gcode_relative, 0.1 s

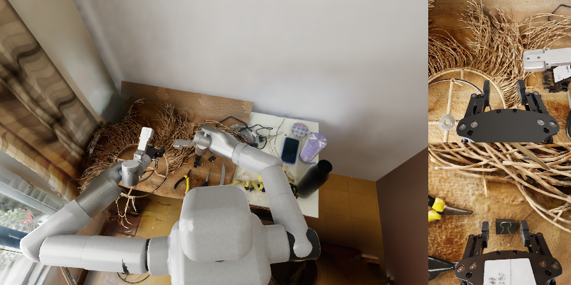R 491 74 29, 7 19 -98, 94 -33 0, 44. L 470 239 238, 76 -21 -62, -27 -96 0, 39. Camera -94 18 1224, 50 -3 -86, -7 -100 0

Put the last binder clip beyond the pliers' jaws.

T1 G91 G1 X0.7 Y-8.9 Z16.9 A0.0 B0.0 C0.0 S45.2
T2 G91 G1 X0.0 Y0.0 Z0.0 A0.0 B0.0 C0.0 S39.8
